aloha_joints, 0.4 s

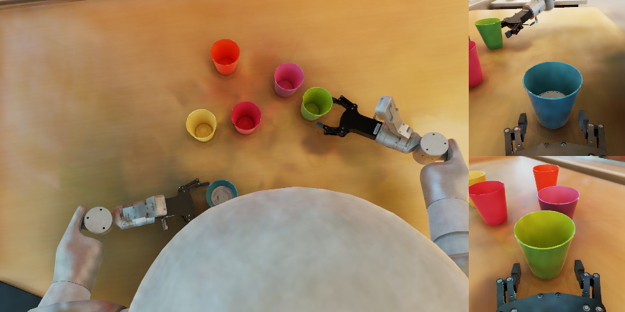R joints -7 31 1 -61 22 -25 65, 380 -255 41, 55 80 -26, 82 -57 0, 71. L joints 19 34 19 -82 -13 -30 -64, 194 91 38, 10 -96 -26, -99 -10 0, 71. Camera 121 30 925, 19 -2 -98, -13 -99 0
[0.339, 0.600, 0.329, -1.438, -0.233, -0.529, -1.110, 1.00, -0.124, 0.540, 0.012, -1.066, 0.382, -0.438, 1.138, 1.00]

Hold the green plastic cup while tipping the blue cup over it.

[0.305, 0.543, 0.382, -1.426, -0.165, -0.503, -1.061, 0.96, -0.061, 0.498, -0.042, -1.038, 0.331, -0.428, 1.090, 0.97]
